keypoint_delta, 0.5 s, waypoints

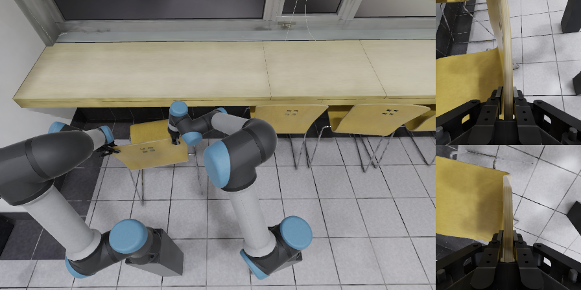R -241 1025 692, -25 97 8, 34 17 -93, 11. L -531 1027 638, 58 80 15, 2 17 -98, 12. Camera 1090, 0 84 54, 100 1 0

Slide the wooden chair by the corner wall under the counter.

R509500509505501490497498509 L509500512500498511501502488
